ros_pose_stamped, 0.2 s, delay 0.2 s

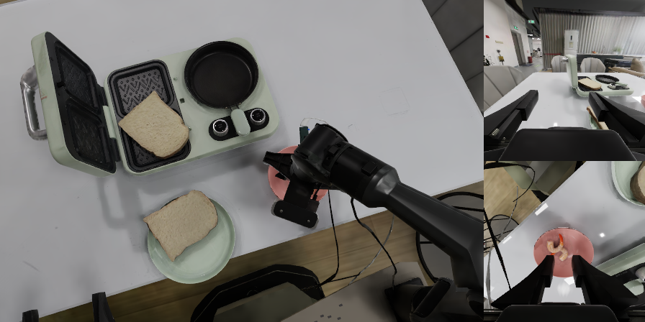R 290 -146 97, 6 -7 -100, 62 79 -2, 27. L 183 287 186, 100 -4 -5, -4 -100 -2, 84. Camera 175 12 763, 26 -8 -96, -29 -96 1
right_pose: {position: {x: 0.2901, y: -0.1457, z: 0.0969}, orientation: {x: 0.326, y: 0.944, z: -0.023, w: 0.037}}
right_gripper: {position: 0.0270}
left_pose: {position: {x: 0.1827, y: 0.2871, z: 0.1865}, orientation: {x: 0.724, y: -0.021, z: 0.689, w: 0.008}}
left_gripper: {position: 0.0842}

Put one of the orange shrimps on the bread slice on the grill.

right_pose: {position: {x: 0.2810, y: -0.1376, z: 0.0792}, orientation: {x: 0.330, y: 0.944, z: -0.021, w: 0.001}}
right_gripper: {position: 0.0260}
left_pose: {position: {x: 0.1827, y: 0.2870, z: 0.1866}, orientation: {x: 0.724, y: -0.021, z: 0.690, w: 0.008}}
